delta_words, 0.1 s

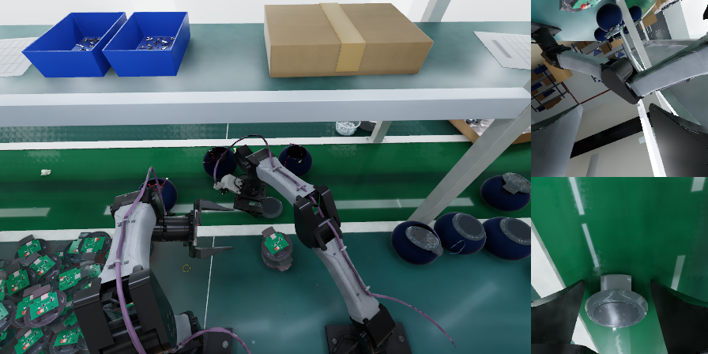R -31 787 509, -24 97 2, 7 0 100, 86. L -91 557 293, 89 40 21, -1 -46 89, 86. Camera 799, 0 77 63, 100 0 0

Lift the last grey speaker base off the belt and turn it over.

R right 1 down 2 near 2 cw 1 close 3 L open 1
